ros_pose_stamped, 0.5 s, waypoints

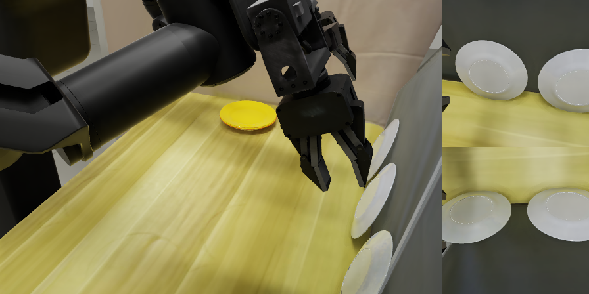R 528 -109 218, 43 0 -90, 90 0 43, 39. L 477 212 210, 56 8 -82, -82 -11 -57, 39. Camera 543 -541 524, -32 77 -55, 92 38 0
right_pose: {position: {x: 0.5279, y: -0.1090, z: 0.2182}, orientation: {x: 0.689, y: 0.689, z: 0.158, w: 0.157}}
right_gripper: {position: 0.0393}
left_pose: {position: {x: 0.4775, y: 0.2123, z: 0.2105}, orientation: {x: -0.719, y: 0.628, z: -0.196, w: 0.224}}
left_gripper: {position: 0.0390}

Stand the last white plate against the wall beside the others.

finished: true
